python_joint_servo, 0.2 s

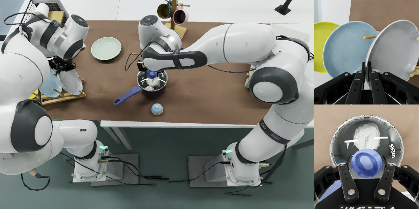R joints 27 14 26 -107 -6 120 62, 370 76 121, 0 0 -100, -9 -100 0, 60. L joints 1 -30 -7 -149 36 105 -30, 332 551 181, -17 61 -77, 20 -75 -63, 7. Camera -207 19 930, 44 3 -90, 3 -100 -1
right.servo_j([0.467, 0.240, 0.460, -1.873, -0.109, 2.092, 1.088])
right.gripper.move(0.060)
left.servo_j([0.016, -0.528, -0.114, -2.594, 0.628, 1.829, -0.519])
left.gripper.move(0.007)

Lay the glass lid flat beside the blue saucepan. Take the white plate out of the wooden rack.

right.servo_j([0.461, 0.200, 0.465, -1.815, -0.085, 1.997, 1.072])
right.gripper.move(0.020)
left.servo_j([0.011, -0.574, -0.106, -2.571, 0.615, 1.788, -0.470])
left.gripper.move(0.000)
